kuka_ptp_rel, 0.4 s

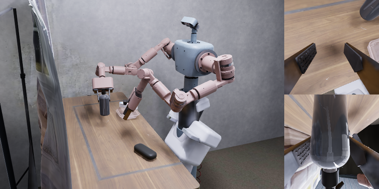R joints -38 83 87 -48 64 89 102, 623 -96 200, 15 83 -54, -98 18 1, 69. L joints 15 85 140 80 -48 -100 141, 527 91 143, 42 -20 -88, -29 -95 8, 62. Camera 995 1671 889, -33 -88 -34, -94 35 0

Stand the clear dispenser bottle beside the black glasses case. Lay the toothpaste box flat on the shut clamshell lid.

R: GRIP(60.4)
L: PTP_REL {A1 1.04, A2 -20.00, A3 -8.90, A4 8.59, A5 -3.73, A6 -14.73, A7 -7.24}
L: GRIP(62.5)
